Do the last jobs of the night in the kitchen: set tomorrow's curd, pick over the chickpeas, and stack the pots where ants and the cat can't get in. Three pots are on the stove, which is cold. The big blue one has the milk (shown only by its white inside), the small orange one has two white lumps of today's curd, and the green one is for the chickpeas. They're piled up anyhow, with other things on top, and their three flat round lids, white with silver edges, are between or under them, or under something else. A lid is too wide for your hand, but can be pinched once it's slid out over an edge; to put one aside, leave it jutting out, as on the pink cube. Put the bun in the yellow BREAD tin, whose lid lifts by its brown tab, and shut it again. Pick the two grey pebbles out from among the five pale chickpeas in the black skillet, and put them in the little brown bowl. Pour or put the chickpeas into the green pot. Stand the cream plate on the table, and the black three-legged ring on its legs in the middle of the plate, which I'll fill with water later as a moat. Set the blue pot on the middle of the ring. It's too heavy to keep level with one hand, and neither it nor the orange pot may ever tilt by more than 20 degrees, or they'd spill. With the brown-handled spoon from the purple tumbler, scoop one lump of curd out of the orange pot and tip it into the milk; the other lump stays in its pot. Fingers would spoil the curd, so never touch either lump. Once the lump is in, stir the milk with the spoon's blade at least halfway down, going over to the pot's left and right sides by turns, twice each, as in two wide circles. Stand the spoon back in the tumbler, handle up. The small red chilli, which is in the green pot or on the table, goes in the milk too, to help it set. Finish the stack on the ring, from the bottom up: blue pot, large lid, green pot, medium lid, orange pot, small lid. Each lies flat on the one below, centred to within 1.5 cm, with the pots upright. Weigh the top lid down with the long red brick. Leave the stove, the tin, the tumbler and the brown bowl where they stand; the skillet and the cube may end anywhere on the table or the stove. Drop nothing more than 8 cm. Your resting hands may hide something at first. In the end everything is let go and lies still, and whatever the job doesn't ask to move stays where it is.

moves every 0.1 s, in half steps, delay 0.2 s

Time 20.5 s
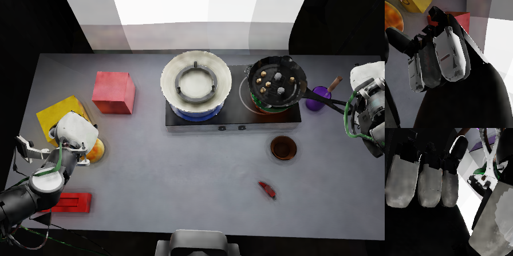C569 R592660326481598510469504405043 L409683306459591496523515596000

R438506537489512487500 L466536504517502517500
R444508533489512485500 L458534502515502521500
R449504526493506488500 L474526501511502513500
R455508516496504492500 L480522499508502510500
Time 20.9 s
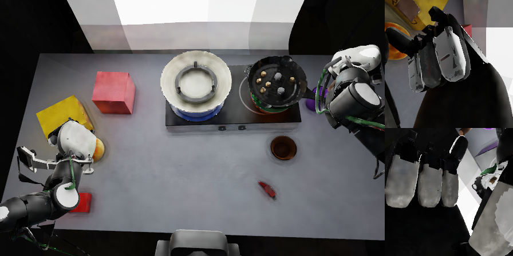C569 R583660334492600505462502408042 L404689306450586505522508597000

R464510508496506494500 L482516501506504506500
R472508503496506494500 L484514499506504506500
R476506503498504494500 L486510501506504506500
R478506503 L490510500504502504500
